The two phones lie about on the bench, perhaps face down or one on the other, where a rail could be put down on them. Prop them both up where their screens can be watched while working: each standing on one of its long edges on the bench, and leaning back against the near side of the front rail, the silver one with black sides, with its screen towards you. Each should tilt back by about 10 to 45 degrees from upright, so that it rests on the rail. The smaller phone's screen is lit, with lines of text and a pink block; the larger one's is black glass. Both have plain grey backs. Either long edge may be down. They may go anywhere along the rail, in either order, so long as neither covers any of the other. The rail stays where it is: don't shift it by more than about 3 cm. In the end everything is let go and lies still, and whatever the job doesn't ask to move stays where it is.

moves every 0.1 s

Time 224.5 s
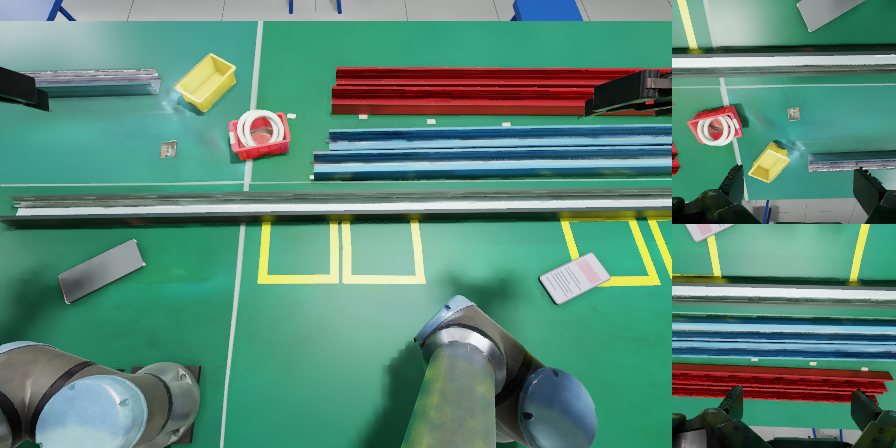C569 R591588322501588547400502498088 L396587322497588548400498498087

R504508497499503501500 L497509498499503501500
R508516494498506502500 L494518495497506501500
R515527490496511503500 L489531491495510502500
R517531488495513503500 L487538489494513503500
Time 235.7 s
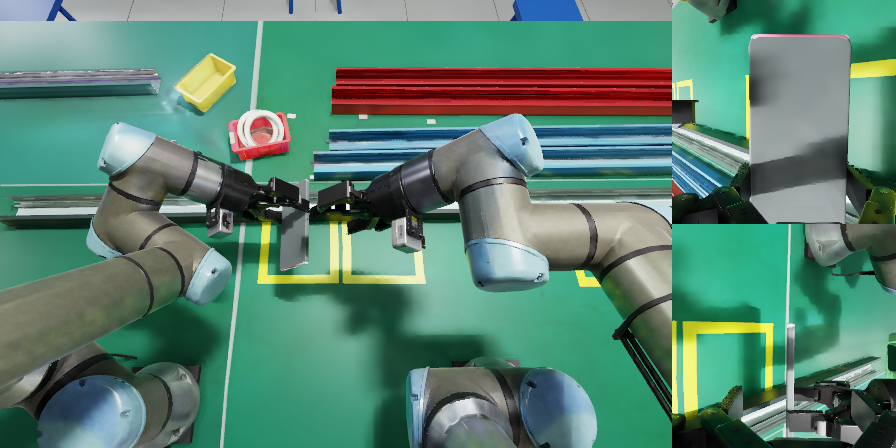C569 R495638302429570499430429498088 L480656314571571501429571498076

R496504499500500500460
R493508499500500500460
R485515499499500500460
R481520499499500500471
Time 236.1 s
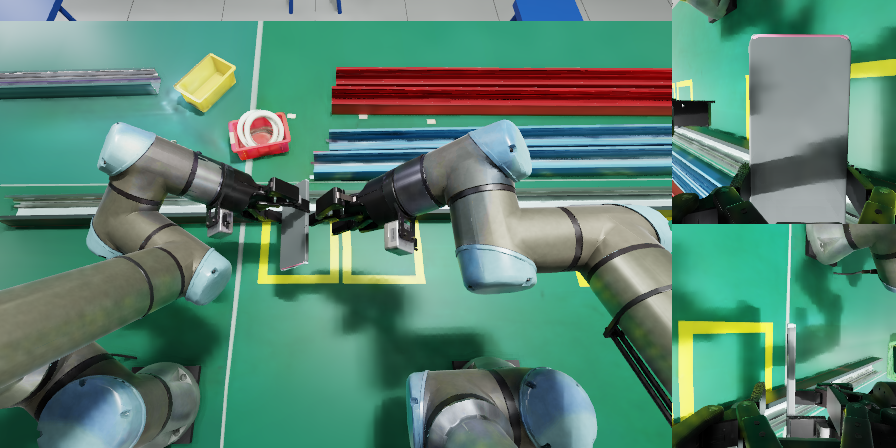C569 R492641302429570499430429498051 L480656314571571501429571498076

R477523498499500499487
R477523498500500499494
R482518498
R487514499
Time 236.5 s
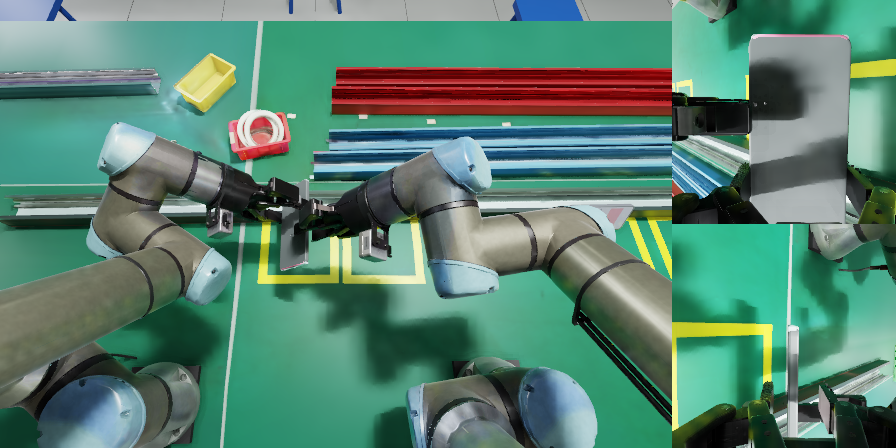C569 R485649302430571499429429498041 L480656314571571501429571498076

R494507499
R497503499
hold
hold
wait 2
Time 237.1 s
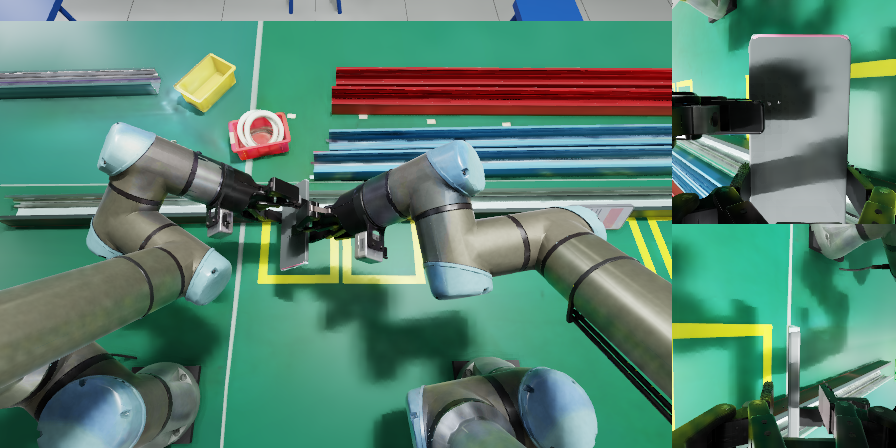C569 R484650301430571498429430498041 L480656314571571501429571498076

R500500500500500500460
R500500500500500500460
R500500500500500500461
R500500500500500500478
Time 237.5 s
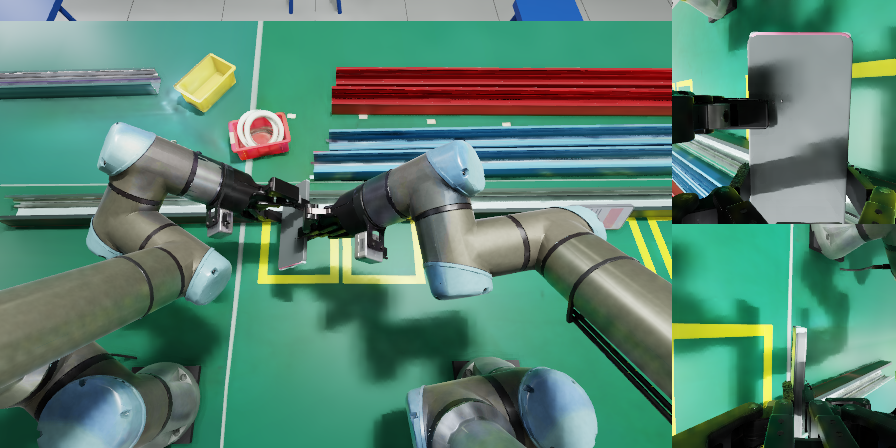C569 R484650301430571498429430499009 L480656314571571501429571498076

R500500500500500501492
R500500500500500501492
R499500500500500501492
hold
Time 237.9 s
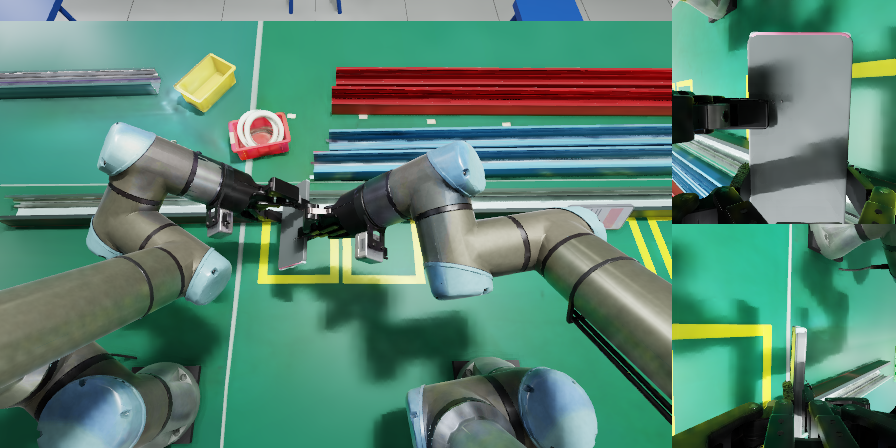C569 R484650301429571498429429499009 L480656314570571501429571498076

hold
hold
hold
L500500500500500500514
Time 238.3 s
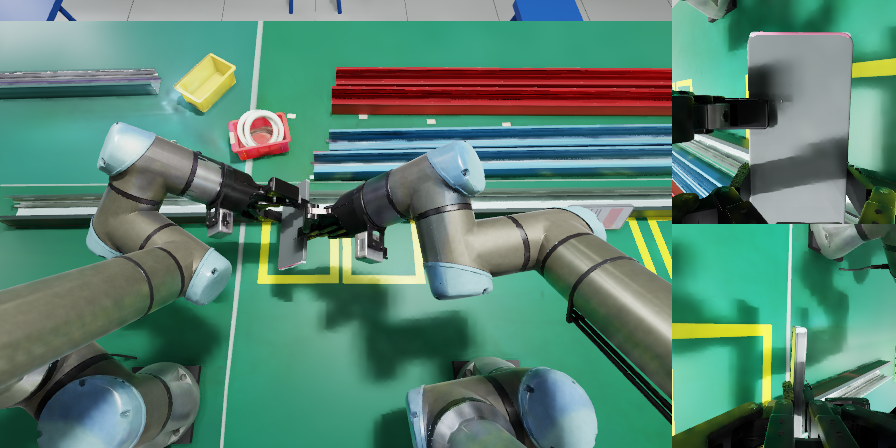C569 R484650301429571498429429499009 L480656314570571501429570498076

L500500500500500500511
L495495500500500500511
L490490500500500500506
L475475500
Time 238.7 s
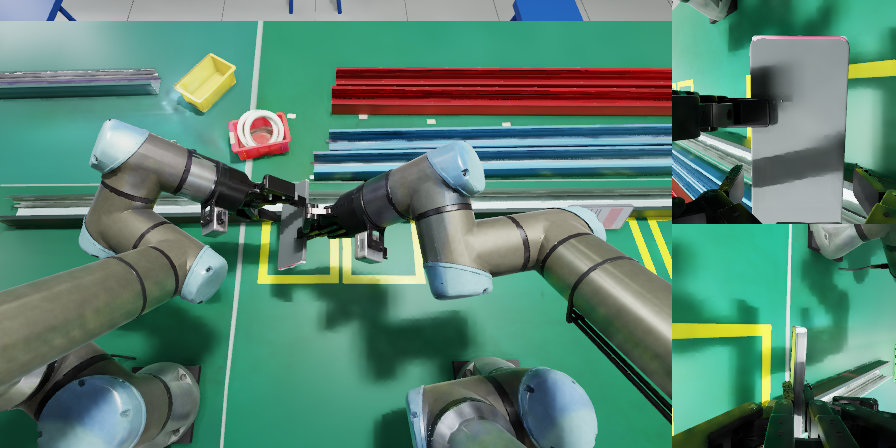C569 R483650301429570498430429498009 L478653314570571501429570498087

L464465499
R502501501498502498492 L444463502500500508500
R503502503496505496492 L434471505500500516500
R506503509493513491492 L423482509500500526500
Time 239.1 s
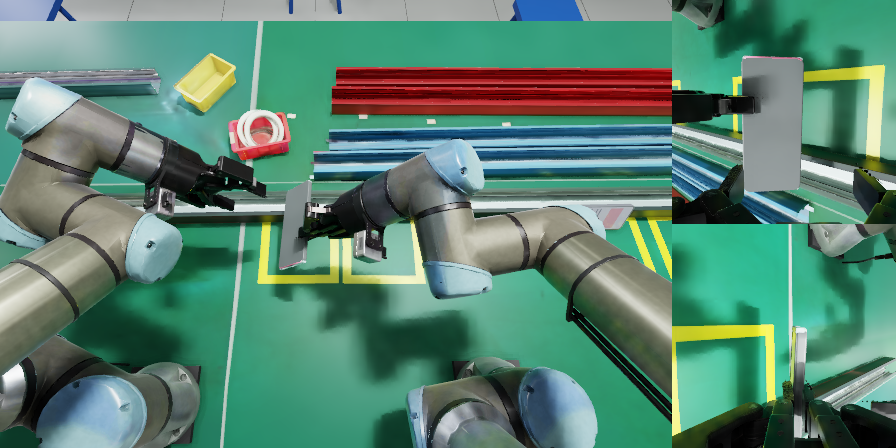C569 R484651302432573499427432504009 L457642315560580501420560498087

R508503515490519487492 L422491511500500530500
R511501523488526482492 L420495512500500533500
R512499528487529480492 L420495512499500533500
R513497531488531478492 L427494510499500530500
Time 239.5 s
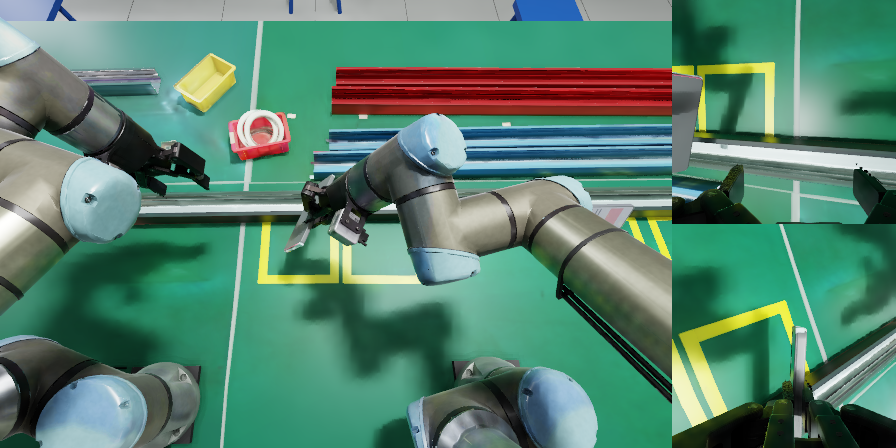C569 R488651310451587507421452538009 L428639319524597500403524498087

R513496532488531477492 L434495509499500527500
R513496532488532477492 L454497506500500518500
R513496531487532477492 L468498505500500512500
R514499526486532479492 L486500502500500505500
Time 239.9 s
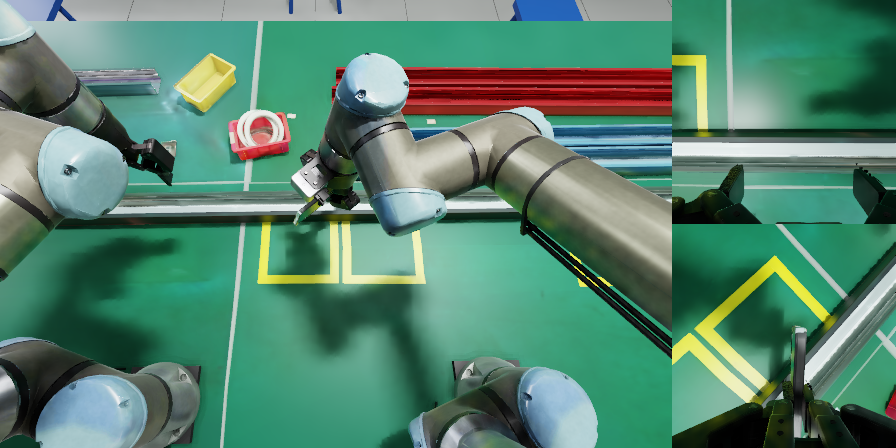C569 R493650322481598505435483574009 L412638321502600500400502498087

R514501521484532480492 L494500501
R514509506481531485492
R512515494478531489492
R513528488477531492492
